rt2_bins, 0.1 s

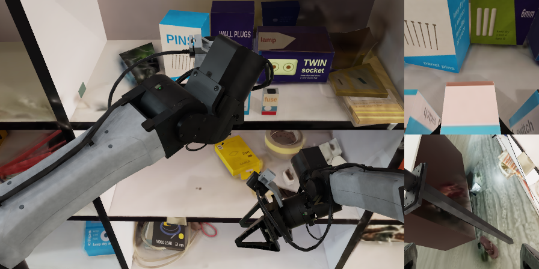R 269 -41 98, -19 88 -44, 81 -12 -57, 84. L 390 29 353, 88 4 -47, 5 -100 1, 19. Camera -80 1 728, 70 7 -71, 7 -100 -3

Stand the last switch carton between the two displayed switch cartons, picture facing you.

0 128 128 128 128 128 128 37 128 128 128 128 128 128 255
